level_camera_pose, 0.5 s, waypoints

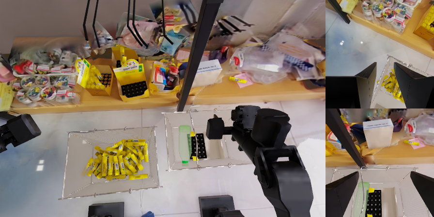R 220 492 160, -5 68 73, 100 3 4, 86. L -413 431 83, -23 88 41, 87 -1 50, 28. Camera 814, 0 93 36, 100 0 0
R555623290495568573600503504086 L397608271477588541587499550028

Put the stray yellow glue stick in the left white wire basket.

R574634329488572568596491526086 L397608271477588541587499550030
